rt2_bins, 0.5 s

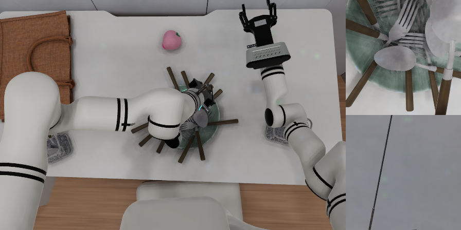R 600 -203 180, 99 12 -5, 13 -96 24, 62. L 374 -62 119, 40 -30 -87, 76 63 13, 13. Camera 158 -9 889, 18 6 -98, -1 -100 -6

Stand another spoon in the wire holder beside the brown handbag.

0 128 128 128 128 128 128 0 132 137 130 127 123 130 255
